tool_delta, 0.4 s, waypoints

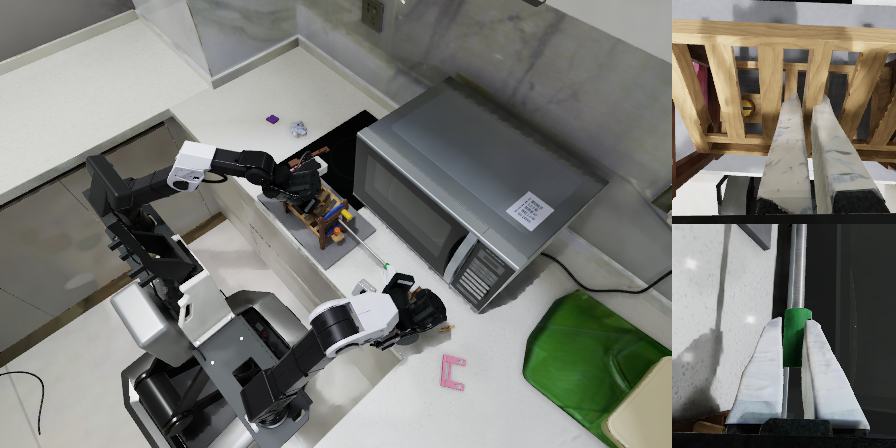R 131 891 414, -8 31 95, 37 -87 32, 16. L -63 866 618, 43 81 41, 66 2 -75, 8. Camera 989, 0 85 53, 100 0 0

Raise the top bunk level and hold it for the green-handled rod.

R510499510500501500484 L500500500500500500492
